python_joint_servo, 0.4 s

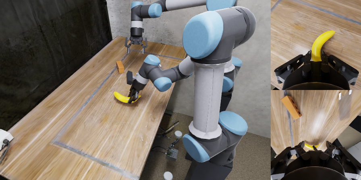R joints -193 -73 91 -94 -69 57, 578 -149 207, -13 40 -91, -95 -30 1, 85. L joints -220 -75 130 -156 -67 -63, 509 119 52, 38 18 -91, 43 -90 -1, 32. Camera 191 826 790, 28 -70 -65, -93 -37 0
right.servo_j([-3.364, -1.273, 1.582, -1.645, -1.197, 1.000])
right.gripper.move(0.085)
left.servo_j([-3.846, -1.316, 2.275, -2.717, -1.175, -1.104])
left.gripper.move(0.032)

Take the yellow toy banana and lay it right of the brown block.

left.servo_j([-3.847, -1.321, 2.272, -2.717, -1.176, -1.099])
left.gripper.move(0.019)
